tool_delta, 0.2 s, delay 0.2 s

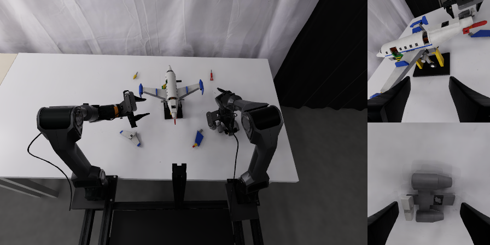R 235 882 493, 26 97 3, -13 0 99, 97. L -159 793 527, 78 44 44, 25 43 -87, 60. Camera 918, 2 87 49, 100 -2 0

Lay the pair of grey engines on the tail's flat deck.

R501502514500500502501 L500500500500500500501
